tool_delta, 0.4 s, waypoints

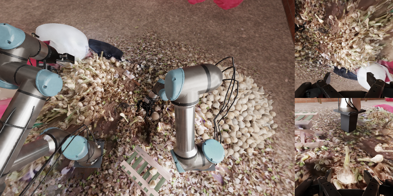R -54 1037 438, -53 64 -55, -72 0 69, 80. L -422 551 529, 0 87 50, -100 0 1, 87. Camera 1130, 0 87 50, 100 0 0

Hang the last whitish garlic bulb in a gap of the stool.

R479499532500500500501
